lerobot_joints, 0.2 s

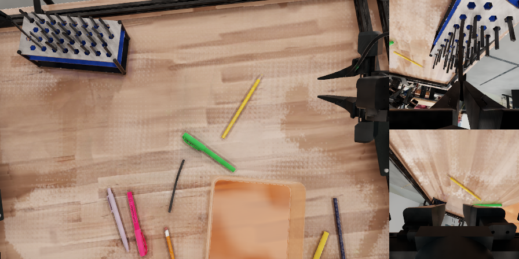R joints -52 34 17 -26 -27 -48, 124 -268 117, 24 75 -61, -94 3 -34, 30. L joints 84 87 70 -57 43 -125, 281 278 201, 6 -69 -72, 96 23 -14, 3. Camera 5 -8 699, 11 -1 -99, -11 -99 0
{"right_j1.pos": -51.8, "right_j2.pos": 34.0, "right_j3.pos": 16.8, "right_j4.pos": -25.5, "right_j5.pos": -27.1, "right_j6.pos": -47.9, "right_grip.pos": 37, "left_j1.pos": 84.2, "left_j2.pos": 87.2, "left_j3.pos": 70.0, "left_j4.pos": -56.7, "left_j5.pos": 42.6, "left_j6.pos": -125.4, "left_grip.pos": 4}

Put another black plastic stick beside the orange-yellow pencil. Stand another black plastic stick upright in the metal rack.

{"right_j1.pos": -51.8, "right_j2.pos": 34.0, "right_j3.pos": 16.8, "right_j4.pos": -25.5, "right_j5.pos": -27.1, "right_j6.pos": -47.9, "right_grip.pos": 37, "left_j1.pos": 84.0, "left_j2.pos": 87.6, "left_j3.pos": 67.0, "left_j4.pos": -53.3, "left_j5.pos": 42.3, "left_j6.pos": -125.4, "left_grip.pos": 0}
